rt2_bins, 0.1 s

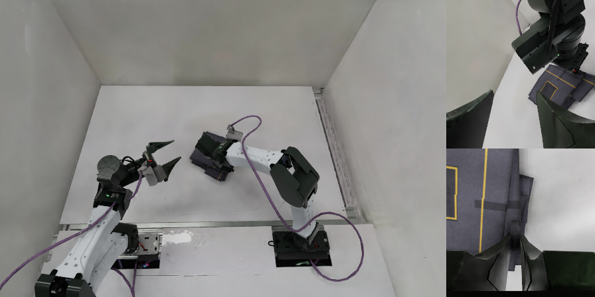R 302 -47 52, 51 -23 -83, -37 -93 2, 12. L 247 137 268, 44 -90 3, -65 -34 -68, 54. Camera -133 8 955, 49 -4 -87, -3 -100 3

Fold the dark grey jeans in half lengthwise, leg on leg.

0 128 128 132 128 128 128 255 128 128 128 128 128 128 94
